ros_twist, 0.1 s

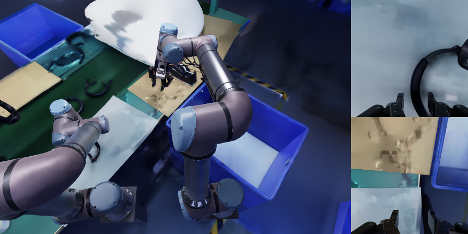R 535 51 249, -22 22 -95, -59 -81 -5, 50. L 339 443 64, 3 -2 -100, -88 47 -4, 40. Camera -146 -21 1048, 52 -2 -85, -3 -100 0

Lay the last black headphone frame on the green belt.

right_twist: {linear: {x: 0.000, y: 0.000, z: 0.000}, angular: {x: 0.00, y: 0.00, z: 0.00}}
right_gripper: {position: 0.050}
left_twist: {linear: {x: 0.004, y: -0.001, z: -0.073}, angular: {x: 0.00, y: 0.00, z: 0.00}}
left_gripper: {position: 0.040}
